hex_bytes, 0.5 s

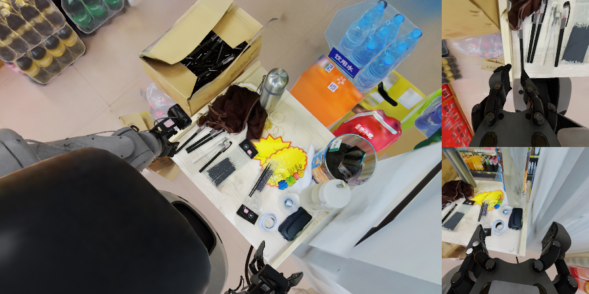R 164 951 -115, 60 26 76, 78 2 -62, 121. L -156 1000 218, 27 91 31, 65 6 -76, 17. Camera 1083, -1 98 19, 100 1 0

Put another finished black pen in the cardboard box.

8008008008008008000008B08AF97D910783862DCE
